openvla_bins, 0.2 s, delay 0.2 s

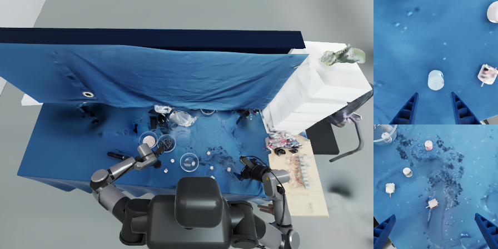R 338 271 1146, -37 2 93, 69 -67 29, 101. L -227 287 1288, 0 38 93, 86 48 -20, 40. Camera 1363, 0 -38 -92

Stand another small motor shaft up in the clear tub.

128 128 128 128 128 128 255 129 132 136 128 128 128 102
